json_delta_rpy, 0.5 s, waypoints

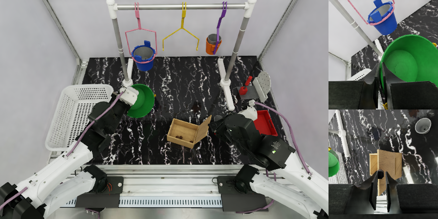R 194 -172 205, 81 17 -56, -26 -76 -60, 14. L 319 180 257, 95 -29 -6, -28 -83 -49, 4. Camera -119 10 850, 51 2 -86, 0 -100 -2

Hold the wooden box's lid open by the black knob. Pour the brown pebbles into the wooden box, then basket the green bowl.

{"right": {"position": {"x": 0.0, "y": 0.0, "z": -0.1}, "grip": 0.00}, "left": {"position": {"x": 0.3, "y": 67.2, "z": -16.2}, "rotation": {"roll": -10.3, "pitch": 8.2, "yaw": 12.1}, "grip": 0.00}}
